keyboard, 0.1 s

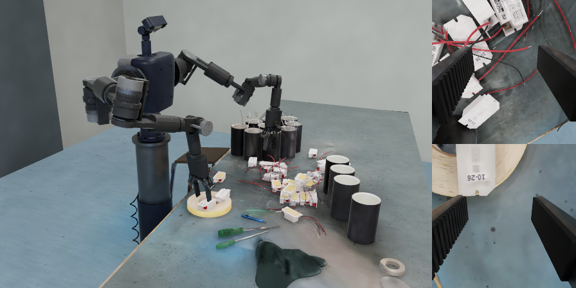R -51 775 1506, 13 98 15, 76 0 -64, 53. L 269 732 1954, -10 99 -11, -76 -14 -63, 54. Camera 885, 0 34 94, 100 0 0

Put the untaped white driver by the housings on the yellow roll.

L> a5 f9 w15 e6 l1 z2
